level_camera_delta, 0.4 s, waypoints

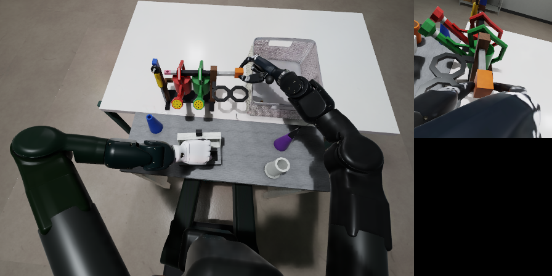R 115 527 461, -86 49 15, 5 -22 97, 22, tips -15 83 173, -17 130 181, -23 96 122, -42 99 120, -60 102 115. L -32 645 186, 0 95 32, 100 1 -1, 40, tips -4 93 170, -6 150 180, 4 105 117, 24 109 118, 42 111 116. Camera 717, -1 93 36, 100 1 0

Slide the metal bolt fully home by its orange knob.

R462501502500500499478t500500500i500499500 L500500500500500500497t500500500i500501500
